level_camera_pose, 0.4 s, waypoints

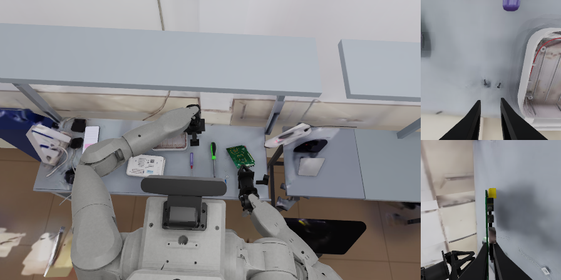R 181 1278 394, -3 49 87, 1 87 -49, 7. L -53 1316 587, 0 100 1, -100 0 -5, 22. Camera 1372, 2 92 38, 100 -2 0
R545819348497549587501587451007 L487829397500600501400500495022

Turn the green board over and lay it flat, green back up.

R546820348497550587503587450000 L487829396500600501400500495022
